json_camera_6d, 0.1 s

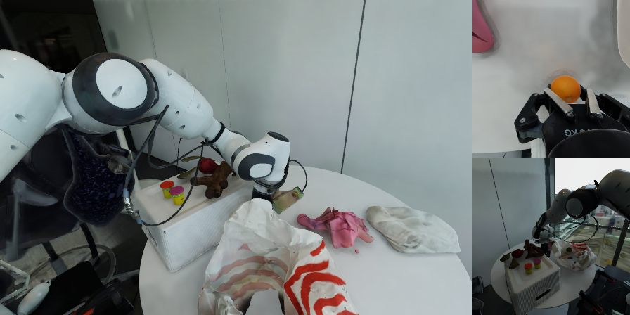R 68 245 816, -15 89 42, -68 22 -70, 68. Camera 605, -8 -90 -43
{"arm": {"position": [0.068, 0.245, 0.816], "rotation": [0.720, 0.395, -0.571, -0.677, 0.218, -0.703], "gripper": 0.068}}

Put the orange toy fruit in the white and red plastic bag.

{"arm": {"position": [0.067, 0.247, 0.817], "rotation": [0.719, 0.398, -0.570, -0.676, 0.212, -0.705], "gripper": 0.029}}
